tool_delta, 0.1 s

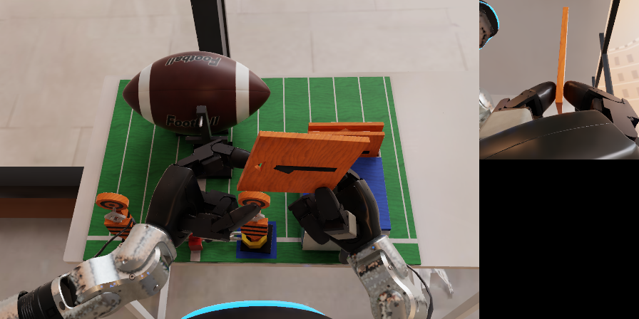R 64 503 264, -53 -84 -11, -7 -8 99, 6, tips -11 80 125, -11 94 123, -48 44 59. L -15 483 259, 97 -24 0, 0 1 100, 48, tips 12 58 125, 13 117 133, 47 44 55. Camera 757, -5 85 52, 100 5 0

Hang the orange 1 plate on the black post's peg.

R500500500500500500494i500500500m500500500 L500500505500500500497t500499500i500500500
